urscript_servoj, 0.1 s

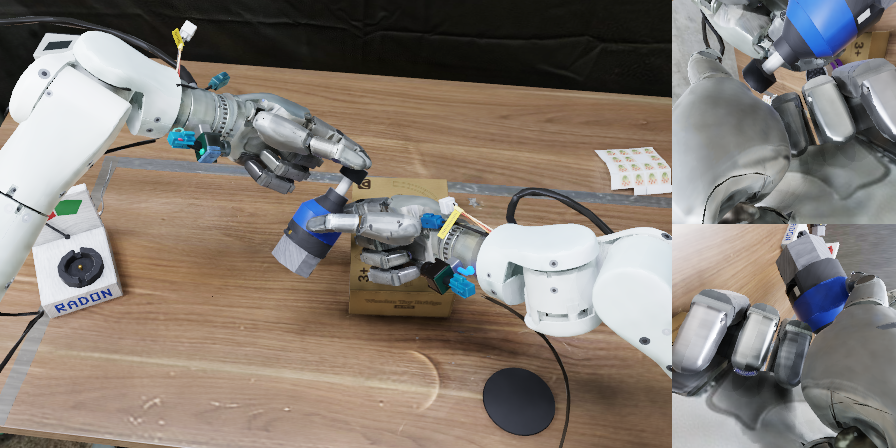R joints -30 -33 -34 -122 71 -59 -27, 486 111 229, -14 97 -21, -66 7 75, 54, tips -47 -135 234, -45 -201 235, -13 -144 130, 6 -146 130, 25 -150 123. L joints 18 43 24 -102 -23 55 -56, 539 77 275, -42 -86 -30, 67 -6 -74, 72, tips -45 123 238, -45 206 237, -12 143 138, 9 144 134, 28 149 125. Camera 25 52 849, 60 6 -80, 9 -100 0
servoj([-0.5284, -0.5696, -0.5939, -2.1353, 1.2422, -1.0225, -0.4716]) # right
rq_move(110) # right
set_thumb([-0.047, -0.135, 0.234]) # right
set_index([-0.045, -0.201, 0.235]) # right
set_middle([-0.013, -0.144, 0.130]) # right
set_ring([0.006, -0.146, 0.130]) # right
set_little([0.025, -0.150, 0.123]) # right
servoj([0.3204, 0.7583, 0.4141, -1.7823, -0.4074, 0.9585, -0.9689]) # left
rq_move(63) # left
set_thumb([-0.045, 0.123, 0.238]) # left
set_index([-0.045, 0.206, 0.237]) # left
set_middle([-0.012, 0.143, 0.138]) # left
set_ring([0.009, 0.144, 0.134]) # left
set_little([0.028, 0.149, 0.125]) # left

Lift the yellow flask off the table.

servoj([-0.5674, -0.6450, -0.5627, -2.1699, 1.2078, -0.9929, -0.4599]) # right
rq_move(224) # right
set_thumb([-0.047, -0.134, 0.234]) # right
set_index([-0.045, -0.200, 0.235]) # right
servoj([0.2634, 0.7972, 0.4292, -1.6806, -0.3905, 0.8935, -1.0529]) # left
rq_move(56) # left
set_thumb([-0.045, 0.124, 0.238]) # left
set_index([-0.045, 0.205, 0.237]) # left
